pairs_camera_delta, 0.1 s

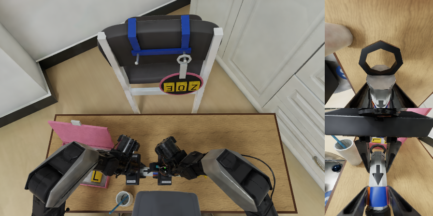R -28 249 864, -51 34 79, 0 -92 40, 35. L -73 250 869, 45 37 81, 1 -91 41, 32. Camera 1276, -2 -41 -91

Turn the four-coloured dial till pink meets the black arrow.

R: position x=+0 y=+3 z=-5 rotation rx=+6.6 ry=-0.2 rz=+0.0 grip=-15 | L: position x=-2 y=+3 z=+5 rotation rx=-7.8 ry=-0.4 rz=-0.5 grip=-14
